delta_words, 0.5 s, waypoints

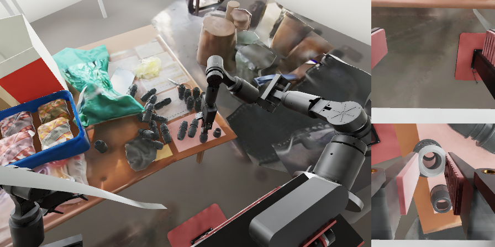R 113 905 522, -1 100 -1, -21 1 98, 25. L -423 868 147, 1 100 -1, 86 -1 51, 86. Camera 1036, 2 85 52, 100 -2 0

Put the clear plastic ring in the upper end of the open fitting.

R right 9 down 13 near 4 tipaway 0 close 5 L right 0 tipaway 0
